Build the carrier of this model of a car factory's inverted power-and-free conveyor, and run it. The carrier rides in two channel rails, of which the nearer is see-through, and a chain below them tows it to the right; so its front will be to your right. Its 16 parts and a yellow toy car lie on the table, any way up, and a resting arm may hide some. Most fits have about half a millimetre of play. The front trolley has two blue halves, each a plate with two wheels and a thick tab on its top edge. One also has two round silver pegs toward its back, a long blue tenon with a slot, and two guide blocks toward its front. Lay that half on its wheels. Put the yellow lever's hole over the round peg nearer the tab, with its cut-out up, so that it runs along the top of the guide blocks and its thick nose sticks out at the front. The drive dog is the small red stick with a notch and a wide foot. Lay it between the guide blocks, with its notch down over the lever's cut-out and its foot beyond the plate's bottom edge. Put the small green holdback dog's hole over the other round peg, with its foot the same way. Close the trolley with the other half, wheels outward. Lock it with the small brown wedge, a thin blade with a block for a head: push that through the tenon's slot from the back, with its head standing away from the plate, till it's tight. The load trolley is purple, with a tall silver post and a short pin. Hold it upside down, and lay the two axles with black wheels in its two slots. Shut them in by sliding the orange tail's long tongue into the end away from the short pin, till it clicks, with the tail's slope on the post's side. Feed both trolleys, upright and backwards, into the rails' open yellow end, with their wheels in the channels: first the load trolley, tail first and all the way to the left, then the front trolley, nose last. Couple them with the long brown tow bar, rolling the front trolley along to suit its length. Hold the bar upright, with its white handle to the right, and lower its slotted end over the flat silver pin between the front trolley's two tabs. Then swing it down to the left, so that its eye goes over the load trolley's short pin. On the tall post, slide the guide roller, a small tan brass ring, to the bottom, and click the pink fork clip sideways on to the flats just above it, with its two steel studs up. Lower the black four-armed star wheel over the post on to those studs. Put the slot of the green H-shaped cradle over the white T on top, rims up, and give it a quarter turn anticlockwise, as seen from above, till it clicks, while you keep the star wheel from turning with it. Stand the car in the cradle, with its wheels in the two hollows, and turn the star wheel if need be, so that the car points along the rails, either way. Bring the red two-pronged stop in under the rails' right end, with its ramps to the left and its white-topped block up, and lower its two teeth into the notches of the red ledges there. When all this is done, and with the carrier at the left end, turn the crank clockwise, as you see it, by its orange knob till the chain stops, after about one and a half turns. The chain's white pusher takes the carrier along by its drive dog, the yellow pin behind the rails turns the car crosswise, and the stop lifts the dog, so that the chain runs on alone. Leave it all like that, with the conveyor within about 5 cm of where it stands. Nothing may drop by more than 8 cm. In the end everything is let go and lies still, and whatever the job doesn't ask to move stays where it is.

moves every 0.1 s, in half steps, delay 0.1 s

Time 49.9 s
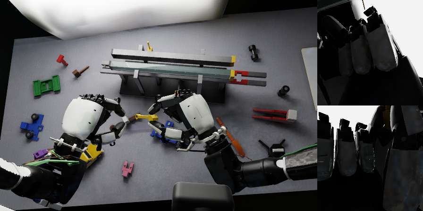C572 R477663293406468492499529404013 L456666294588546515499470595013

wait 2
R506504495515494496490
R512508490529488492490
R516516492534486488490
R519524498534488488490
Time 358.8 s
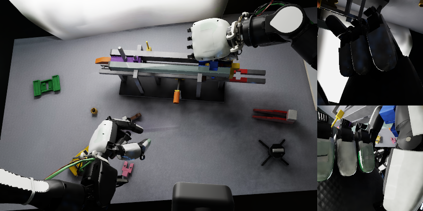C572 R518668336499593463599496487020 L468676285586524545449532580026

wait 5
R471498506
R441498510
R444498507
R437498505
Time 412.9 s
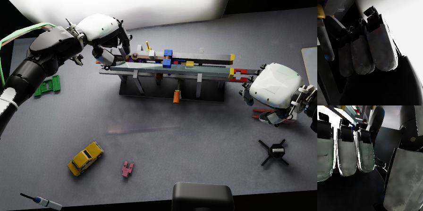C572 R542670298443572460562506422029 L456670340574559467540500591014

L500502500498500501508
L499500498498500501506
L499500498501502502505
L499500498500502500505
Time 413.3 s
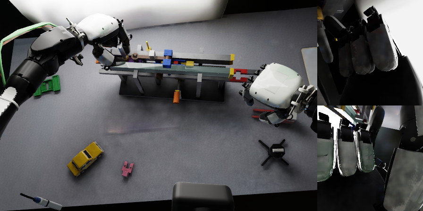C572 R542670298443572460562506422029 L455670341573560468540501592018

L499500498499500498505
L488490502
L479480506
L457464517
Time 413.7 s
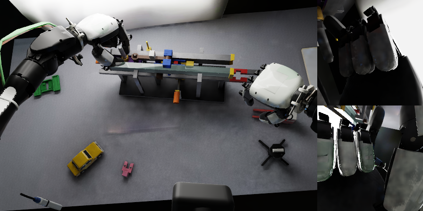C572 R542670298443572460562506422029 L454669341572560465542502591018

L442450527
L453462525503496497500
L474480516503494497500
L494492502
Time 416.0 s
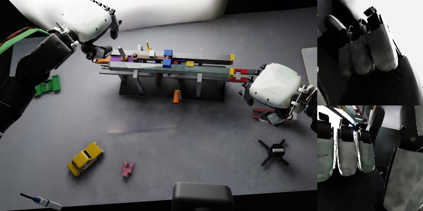C572 R542670298443572460562506422029 L452650341554584501545470584019

L519466469535504521500
L519470466534504519511
L519472464532504520511
L517476460533506522509
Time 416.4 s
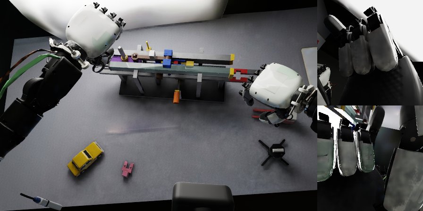C572 R542670298443572460562506422029 L455643336542588521552458574023

L517478455532508523507
L513484453533510528506
L514486450529510526505
L511494447524512529500
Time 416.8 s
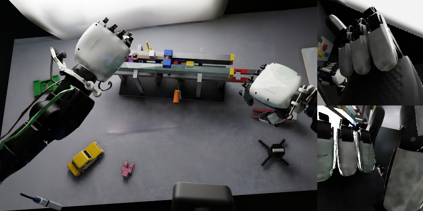C572 R542670298443572460562506422029 L458640327529588538564453561025

L511500444522514531500
L508510440519516533500
L506516438517518533500
L504522438509518534500
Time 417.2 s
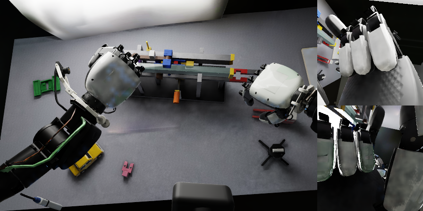C572 R542670298443572460562506422029 L459641316514586548579461547025

L502526439505518535500
L499530439502520534500
L498536440498522533500
L495542443494524533500
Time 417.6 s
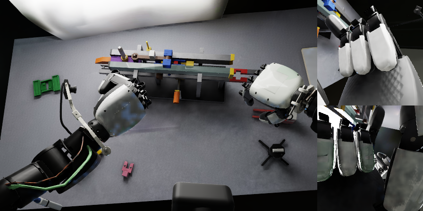C572 R542670298443572460562506422029 L459648303499588548593483532025

L493544444492524532500
L491548445488524530500
L492550442486526527500
L495530465490516516500
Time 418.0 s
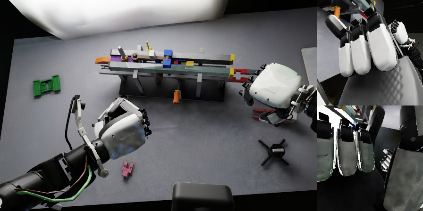C572 R542670298443572460562506422029 L458657294490590543598502519025

L493536467487516513500
L492544462486520514500
L489542465486518514500
L491544464485516507500
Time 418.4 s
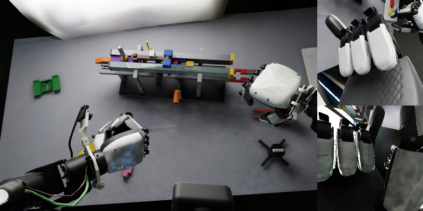C572 R542670298443572460562506422029 L457664287486592536599513506026

L492550458481520505500
L489552455479518506500
L490550459481516502500
L489558458479516499500
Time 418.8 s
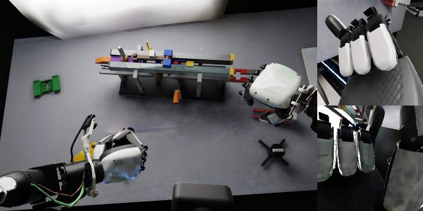C572 R542670298443572460562506422029 L455672279487595527599515493026

L488562453477518498500
L488564453478516495500
L488564453478514492500
L487562456480512491500
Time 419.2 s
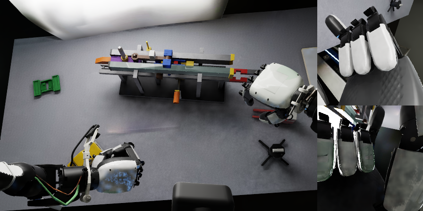C572 R542670298443572460562506422029 L453684271492599515597511480026

L492546468487508493500
L491540474489504493500
L493536475491504495500
L491536476491504495500
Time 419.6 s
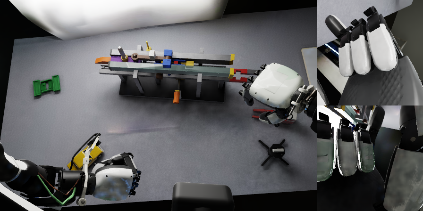C572 R542670298443572460562506422029 L451691265497600508597505475026

L495530481492504496500
L496524485495502497500
L496520488496502498500
L496518488496502498500
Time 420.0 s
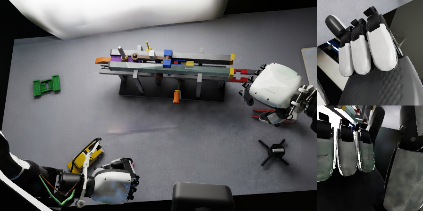C572 R542670298443572460562506422029 L450696263499600504596502473026

L496516488496502498500
L496516488495502497500
L496516488
L496512493
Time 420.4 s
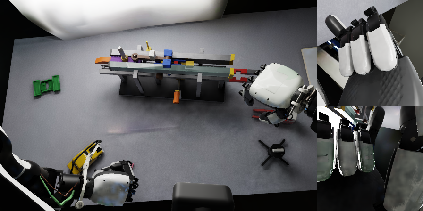C572 R542670298443572460562506422029 L449698261500600502596500472026

L498506494
L500502497
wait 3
L500526500
L501550502500502500500
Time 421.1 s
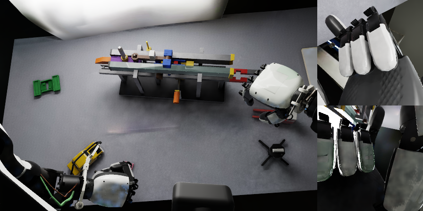C572 R542670298443572460562506422029 L449701261500600502596500472026

L503550503
L504538502
L501526502
L501520502
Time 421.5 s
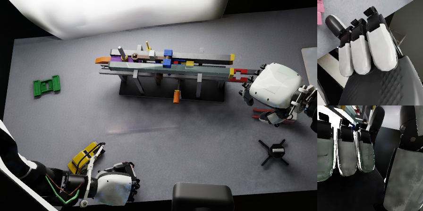C572 R542670298443572460562506422029 L449708261500600502596500471026

L501510502500500500473
L503504500502500499473
L503500500502500499484
L502500499500500500487
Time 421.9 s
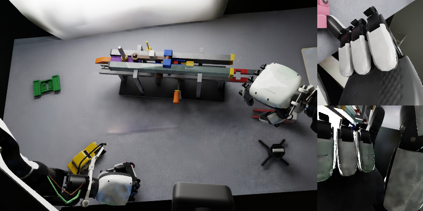C572 R542670298443572460562506422029 L449709261501600502596500471015

L500500500500500500489
L501500502500500500489
L500500500500500500489
L500486497
L501474494497500500490
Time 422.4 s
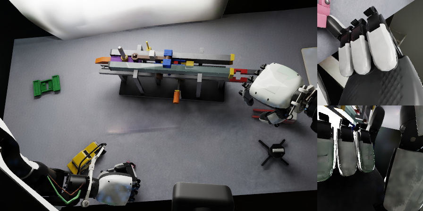C572 R542670298443572460562506422029 L449709261501600502596500471015

L500452497
L498436501
L497454503
L498480501
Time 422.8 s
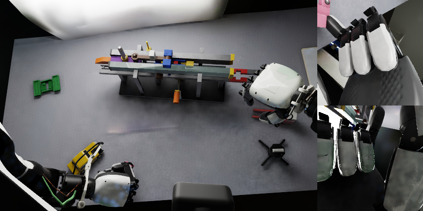C572 R542670298443572460562506422029 L450700261501600501596499471015

hold
hold
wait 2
L498490523503504503490
L498482545504506505490
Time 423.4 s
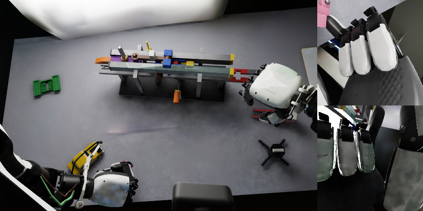C572 R542670298443572460562506422029 L449699262500600500595500470015

L502470568508506504490
L501466577509506505490
L500464580511506507490
L500474557511504504490
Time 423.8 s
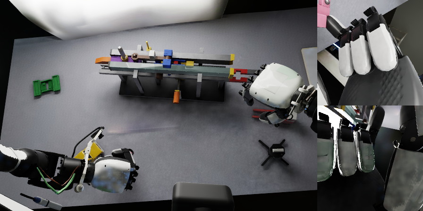C572 R542670298443572460562506422029 L450694273497600501594503467015

L500474557510500502490
L500472560507496502490
L502462578511496501490
L497474554510498502490
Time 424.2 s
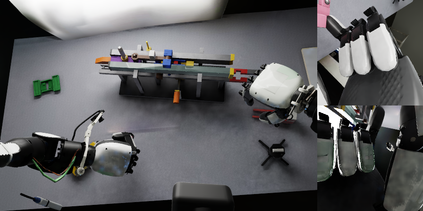C572 R542670298443572460562506422029 L451689283496600505595505469015

L499474555511494501490
L500472560507490502490
L505462576509490498490
L499472555510494500490
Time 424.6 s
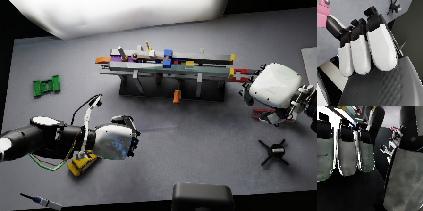C572 R542670298443572460562506422029 L451683293495600508596507474015

L500474554509492498490
L502472560506486498490
L509464578509484495490
L503478552507490496490
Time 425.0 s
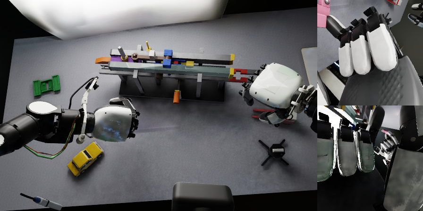C572 R542670298443572460562506422029 L451678304495599510598506483015

L506478549506490495490
L504474556501486494490
L510466569506484492490
L503476554507488496490
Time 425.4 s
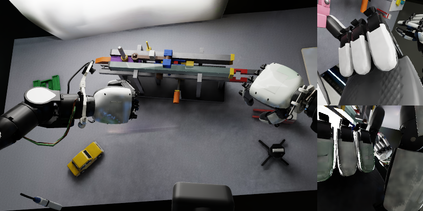C572 R542670298443572460562506422029 L452673314498599512600503492015

L503482542503490495490
L505484537501490494490
L506484536502490496490
L505486532503492497490
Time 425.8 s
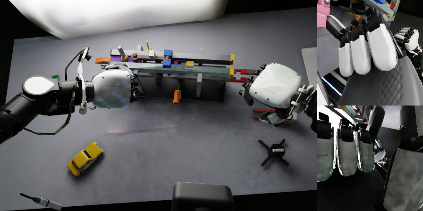C572 R542670298443572460562506422029 L452670321499599513600501500015

L506488526502494496490
L505490522
L504492517500496497490
L504492517500496497490
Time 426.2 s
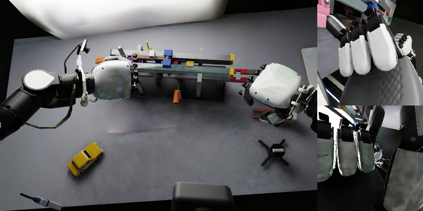C572 R542670298443572460562506422029 L453668325501599513600499504015

L504492517500496497490
L504492517502496499490
L504494512
L505496506
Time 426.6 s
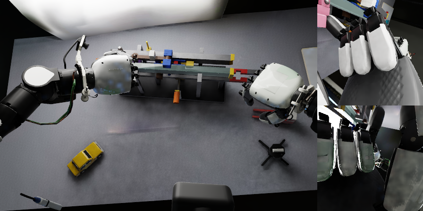C572 R542670298443572460562506422029 L453667328501599513600498506015

L503498503
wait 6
L502502499503498497490
L502502499503498495490
L499506496
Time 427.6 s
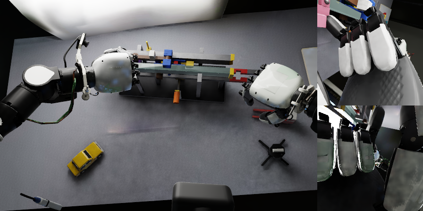C572 R542670298443572460562506422029 L453667328503599515600496507015

hold
hold
hold
L498500504
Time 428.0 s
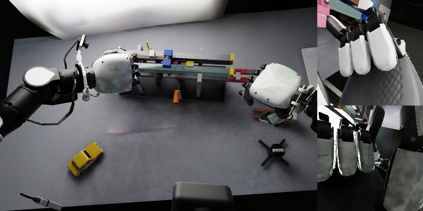C572 R542670298443572460562506422029 L453667328503599514600496507015

L501498507498502501490
L503498510497504500490
L504496515
L500504510
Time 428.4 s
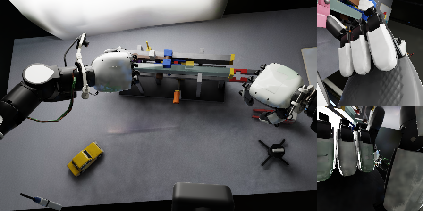C572 R542670298443572460562506422029 L453667329503599513600496506015

L499508506
L501512502
L500512500
L503506503
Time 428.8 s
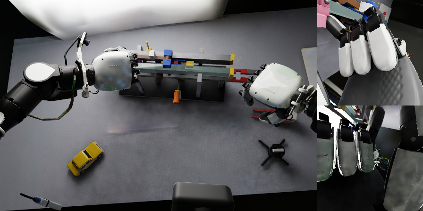C572 R542670298443572460562506422029 L453668330504599513600496505015

L504502507
L503500510
L503500513
L503502510
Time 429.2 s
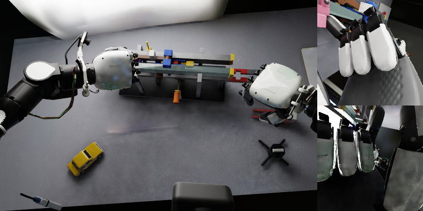C572 R542670298443572460562506422029 L454668330504599512600495505015

L502502509
L501502507
L499502506
L499502506
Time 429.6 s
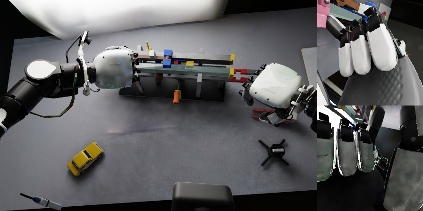C572 R542670298443572460562506422029 L454668331504599512600495505015

L499500506
L499500506
L499502506
L499498508499502498490
L502494512496506495490
L500494516500506497490
L500496516
L500498510
